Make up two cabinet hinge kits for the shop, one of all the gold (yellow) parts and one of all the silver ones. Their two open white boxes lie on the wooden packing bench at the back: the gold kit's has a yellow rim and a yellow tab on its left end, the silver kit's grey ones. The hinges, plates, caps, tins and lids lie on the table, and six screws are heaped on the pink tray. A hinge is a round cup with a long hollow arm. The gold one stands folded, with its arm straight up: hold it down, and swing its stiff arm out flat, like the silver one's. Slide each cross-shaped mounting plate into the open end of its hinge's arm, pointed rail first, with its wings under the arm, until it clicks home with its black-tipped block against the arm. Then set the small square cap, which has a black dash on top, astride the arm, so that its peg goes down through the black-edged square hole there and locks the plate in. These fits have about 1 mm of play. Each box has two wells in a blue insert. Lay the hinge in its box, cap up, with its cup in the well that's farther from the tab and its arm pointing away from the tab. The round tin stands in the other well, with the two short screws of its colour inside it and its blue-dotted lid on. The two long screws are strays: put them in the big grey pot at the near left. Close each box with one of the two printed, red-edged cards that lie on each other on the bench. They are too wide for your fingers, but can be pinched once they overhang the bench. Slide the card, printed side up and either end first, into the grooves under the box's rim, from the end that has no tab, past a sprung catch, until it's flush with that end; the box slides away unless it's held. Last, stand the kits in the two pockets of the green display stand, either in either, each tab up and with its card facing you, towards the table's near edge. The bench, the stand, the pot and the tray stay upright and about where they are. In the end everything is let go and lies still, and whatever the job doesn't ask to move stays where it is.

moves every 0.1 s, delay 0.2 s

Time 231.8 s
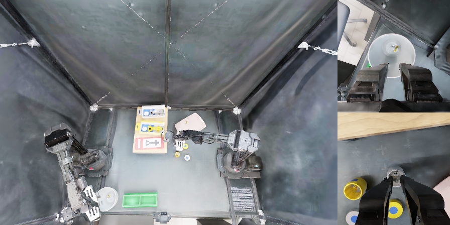C563 R521768325469595505513499599012 L413738235498600503548503413019

R503502500
R502501500
hold
hold
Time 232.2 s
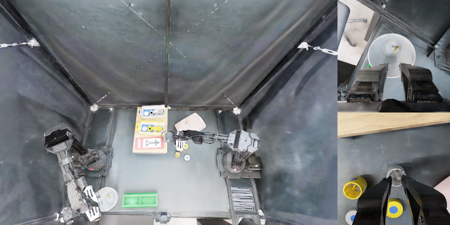C563 R521768325470595505513499599013 L413738235498600503548503413019

hold
R500493501501501501500
R500487500501500503500
R503482507502502504500
R505479513502504505500
R507484519500510503500
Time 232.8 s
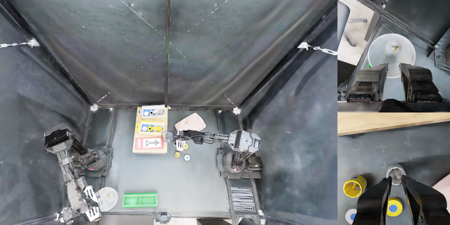C563 R522767325469595505512498599013 L413738235498600503548503413019

R509489522498514501500
R509494521496518500515
R507494519495520499515
R505494519495520499509
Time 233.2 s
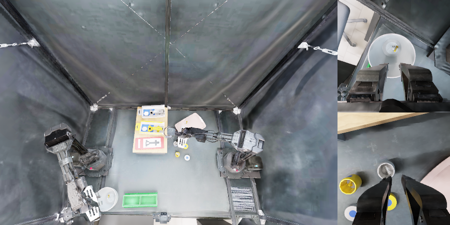C563 R524764330469595508524500597015 L413738235498600503548503413019

R504494520495520499500
R505497520494521499500
R506498520495521498500
R505498521495521498500
